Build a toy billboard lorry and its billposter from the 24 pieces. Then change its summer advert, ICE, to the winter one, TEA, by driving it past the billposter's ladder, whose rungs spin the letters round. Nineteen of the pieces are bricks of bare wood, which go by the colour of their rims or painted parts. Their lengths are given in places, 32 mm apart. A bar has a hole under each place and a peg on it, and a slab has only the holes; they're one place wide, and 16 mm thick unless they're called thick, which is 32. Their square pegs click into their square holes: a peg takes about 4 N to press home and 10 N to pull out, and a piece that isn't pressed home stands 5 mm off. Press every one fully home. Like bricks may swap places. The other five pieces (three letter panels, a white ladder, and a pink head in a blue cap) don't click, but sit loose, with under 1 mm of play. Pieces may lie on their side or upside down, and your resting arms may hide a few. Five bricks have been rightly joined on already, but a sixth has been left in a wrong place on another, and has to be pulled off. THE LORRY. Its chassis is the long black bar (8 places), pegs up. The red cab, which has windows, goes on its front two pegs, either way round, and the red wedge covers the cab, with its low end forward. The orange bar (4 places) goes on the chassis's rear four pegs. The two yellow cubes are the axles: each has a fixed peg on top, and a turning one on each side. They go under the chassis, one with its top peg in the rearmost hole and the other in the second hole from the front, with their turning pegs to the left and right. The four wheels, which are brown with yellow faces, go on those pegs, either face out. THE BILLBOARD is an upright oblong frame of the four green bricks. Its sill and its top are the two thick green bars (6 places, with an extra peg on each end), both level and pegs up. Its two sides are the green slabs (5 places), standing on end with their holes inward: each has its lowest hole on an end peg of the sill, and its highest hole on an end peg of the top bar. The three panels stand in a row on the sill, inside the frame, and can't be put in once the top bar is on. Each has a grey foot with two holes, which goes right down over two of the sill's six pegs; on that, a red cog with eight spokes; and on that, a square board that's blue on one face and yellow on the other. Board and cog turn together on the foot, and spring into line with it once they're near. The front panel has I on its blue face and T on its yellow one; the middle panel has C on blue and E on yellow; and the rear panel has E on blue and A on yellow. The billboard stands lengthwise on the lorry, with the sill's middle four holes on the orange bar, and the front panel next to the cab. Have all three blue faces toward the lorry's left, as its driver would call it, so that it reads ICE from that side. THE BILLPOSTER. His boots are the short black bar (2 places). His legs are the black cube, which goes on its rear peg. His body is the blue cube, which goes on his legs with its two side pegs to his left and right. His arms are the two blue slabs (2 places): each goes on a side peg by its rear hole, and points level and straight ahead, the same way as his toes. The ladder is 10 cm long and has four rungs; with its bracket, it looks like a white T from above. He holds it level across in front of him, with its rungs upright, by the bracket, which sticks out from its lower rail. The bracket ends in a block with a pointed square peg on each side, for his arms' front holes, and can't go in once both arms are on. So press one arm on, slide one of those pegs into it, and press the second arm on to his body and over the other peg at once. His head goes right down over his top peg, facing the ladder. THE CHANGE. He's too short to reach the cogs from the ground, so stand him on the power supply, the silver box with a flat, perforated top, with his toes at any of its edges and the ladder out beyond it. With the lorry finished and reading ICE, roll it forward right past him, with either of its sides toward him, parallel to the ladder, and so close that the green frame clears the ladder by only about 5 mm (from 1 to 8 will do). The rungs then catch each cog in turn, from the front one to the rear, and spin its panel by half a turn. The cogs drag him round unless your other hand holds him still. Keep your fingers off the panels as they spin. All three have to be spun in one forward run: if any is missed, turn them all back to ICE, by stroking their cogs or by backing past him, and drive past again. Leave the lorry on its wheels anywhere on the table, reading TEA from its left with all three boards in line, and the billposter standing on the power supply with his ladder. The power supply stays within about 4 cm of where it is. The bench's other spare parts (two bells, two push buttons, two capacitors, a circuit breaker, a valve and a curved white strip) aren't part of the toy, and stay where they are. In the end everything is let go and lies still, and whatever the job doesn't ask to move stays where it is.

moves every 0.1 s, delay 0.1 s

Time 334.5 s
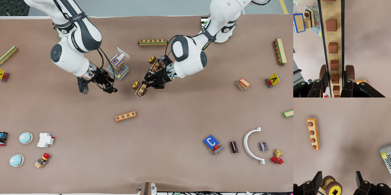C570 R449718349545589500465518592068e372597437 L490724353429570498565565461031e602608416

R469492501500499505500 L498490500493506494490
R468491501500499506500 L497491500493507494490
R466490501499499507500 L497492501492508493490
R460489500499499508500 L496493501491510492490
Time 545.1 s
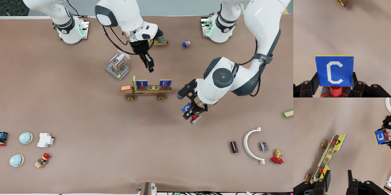C570 R498683355529591471543460419036e383598441 L549718310490599494575511566061e614610411

R500486500491492500500 L475479529510500510490
R501485499491492500500 L473477530511500511490
R502483499490491499500 L469474534513499512490
R501486499491492500500 L475478527511500510490
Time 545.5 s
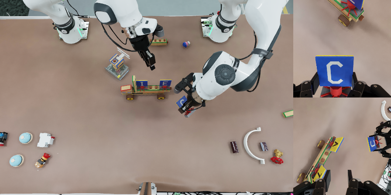C570 R500680356533588466548454426036e382597443 L541713318483598502573511567061e614608413

R501485499491492500500 L474476527511500510490
R501485499490492500500 L471475528511500511490
R502483499489491500500 L467471531512499513490
R501485499491493500500 L473475525510500511490
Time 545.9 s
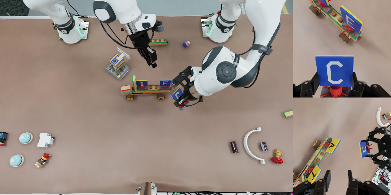C570 R501677356537585462552447433036e381596445 L534708326475596511571510570061e615607415

R501487498491493501500 L473473525510500511490
R503488497491493501500 L471472527511500512490
R504488496491493500500 L468470529512500513490
R504490496492494500500 L473473524511500511490
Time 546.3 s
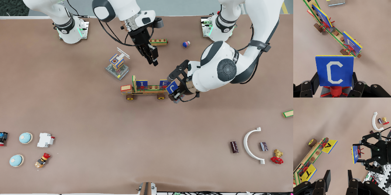C570 R503674356540581458556442441036e380596446 L527702333468593519569510571061e615606416

R504493494493495500500 L475474521510500510490
R503495493494496501500 L478475518509500510490
R504497492494497501500 L479475516508499510490
R504497491495497501500 L481476513507499509490
